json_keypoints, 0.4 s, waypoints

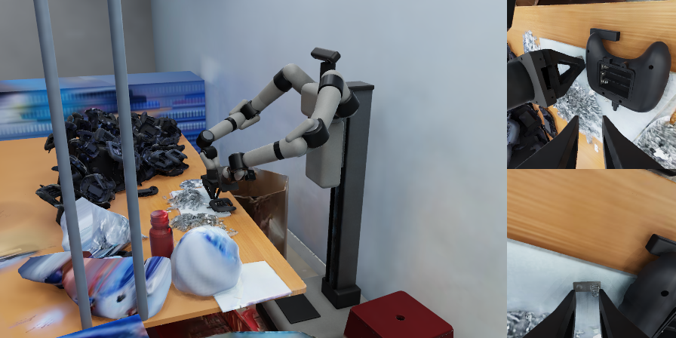R 431 -127 19, 1 1 -100, -32 95 0, 19. L 427 2 112, 1 -70 -71, 1 71 -70, 19. Camera 933 1689 832, -33 -88 -34, -94 35 0
{"right": {"points": [429.5, -127.9, 138.5, 437.0, -145.5, 18.5, 424.5, -108.9, 18.6]}, "left": {"points": [425.4, 86.4, 196.7, 426.7, 15.7, 97.8, 426.5, -12.0, 125.2]}}

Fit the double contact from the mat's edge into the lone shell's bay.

{"right": {"points": [430.2, -127.5, 138.7, 439.5, -152.5, 18.7, 422.3, -101.7, 18.7]}, "left": {"points": [425.3, 86.6, 195.7, 426.7, 16.5, 96.3, 426.5, -12.1, 124.6]}}
